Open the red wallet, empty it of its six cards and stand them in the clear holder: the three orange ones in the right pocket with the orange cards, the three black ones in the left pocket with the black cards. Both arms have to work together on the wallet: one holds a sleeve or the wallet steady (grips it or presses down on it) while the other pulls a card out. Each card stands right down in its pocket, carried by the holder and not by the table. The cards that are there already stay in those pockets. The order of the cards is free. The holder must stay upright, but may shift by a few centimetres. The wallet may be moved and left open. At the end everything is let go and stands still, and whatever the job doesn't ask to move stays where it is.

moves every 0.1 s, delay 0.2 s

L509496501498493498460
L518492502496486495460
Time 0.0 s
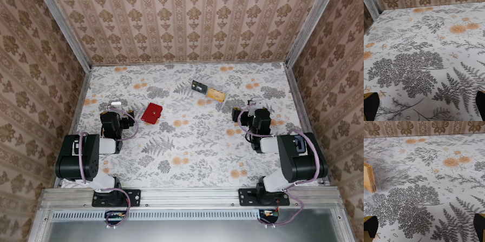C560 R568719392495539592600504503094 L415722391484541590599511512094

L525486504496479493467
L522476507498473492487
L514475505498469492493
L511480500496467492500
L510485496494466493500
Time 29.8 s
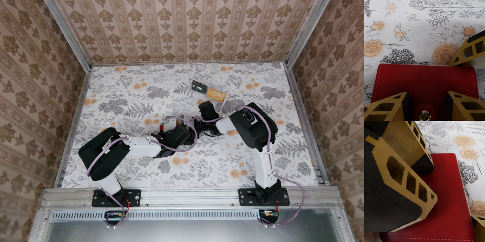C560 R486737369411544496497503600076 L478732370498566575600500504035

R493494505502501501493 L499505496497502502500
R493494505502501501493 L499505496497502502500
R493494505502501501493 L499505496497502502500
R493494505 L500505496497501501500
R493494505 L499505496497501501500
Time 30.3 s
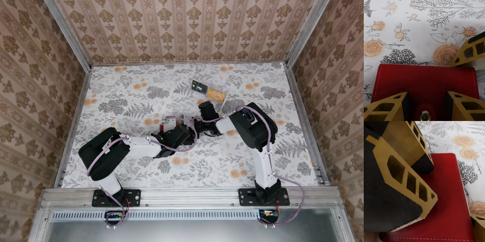C560 R486737369411544496497503600075 L478732370497566575600499504035

R493494505 L499505496497502502500
R493494505 L500505496497502502500
R494495505 L500505496497502501500
R495495504 L501505496497502501500
R495495504 L501505495497502501500
R496494504 L502505495497503501500
R496494503 L502505495497503501500
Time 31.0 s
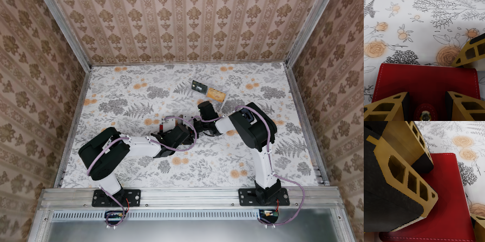C560 R486737369411545497498503600075 L477732370496566575600500505035

R496495503 L502505495497503501500
R496495503 L502505495497503501500
R496495503 L502505495497503501500
R496495504 L502505495497503501500
R496495504 L502505495497502501500
R496495503 L502504495497502501500
R496494504 L501504494497504501500
R496495503 L500504492497505501500
R496495504 L500504490497506501500
R496495503 L499504489497508501500
R496495503 L499504489496507502492
R496495503 L500504489496507502492
R497495503 L500504491496505502484
R498495503 L499504491496504501484
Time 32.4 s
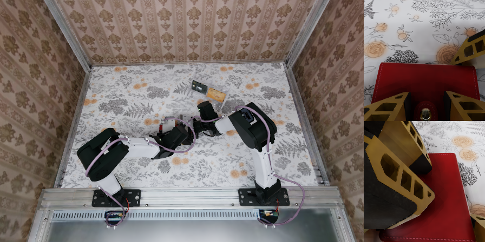C560 R485737369411545497498503600075 L477732370498565576600500503030

R498495503 L501504491496504501485
R498495503 L503504491495504500487
R498495503 L502504491495504500492
R498495503 L503504491495504500492
R498495503 L503504491495504500492
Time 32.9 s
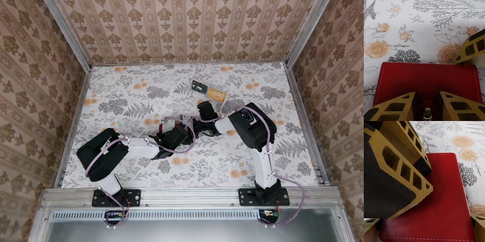C560 R485737369411545497498503600075 L476732370497565576600501503021

R498495503 L502504491495504500490
R498495503 L502504491495504500490
R498495503 L502504491495504500490
R498495503 L503504491495504500490
R498495503 L503504491495504500490
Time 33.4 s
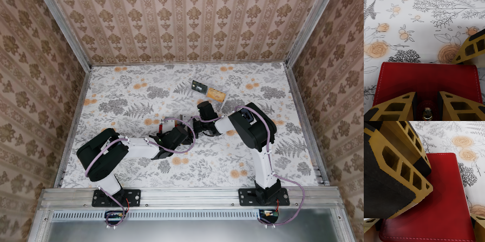C560 R485737370411545497498503600075 L476732370497565576600501503021

R498495503 L503503491495504500490
R498495503 L503504491495504500490
R498496503 L503504491495504500490
R498495503 L503504491495504500490
R498495503 L503504491495504500490
R498496503 L503504491495504500490
R498496503 L503504491495504500490
R498496503 L501500495502504500490
R498495502 L500496499509504500490
R499496502 L500494499516504500490
R499496502 L501492498520504500490
R499496502503499502490 L501491499522503500490
R500496502503499502490 L502489500523502500490
R501496501503499502490 L503488501524501500490
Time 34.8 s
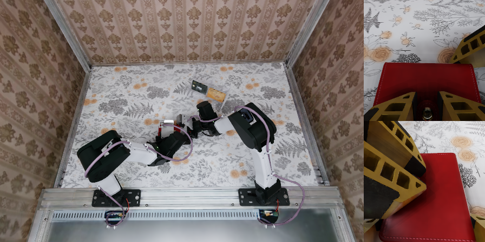C560 R484736370411545498499504600075 L476731369500553585600500500020

R501497501503499502490 L503488501525501500490
R501497501503499502490 L504489502518501499490
R502497501502499502490 L504490503511501499490
R502498501 L505492504504501499490
R502498500 L504493503
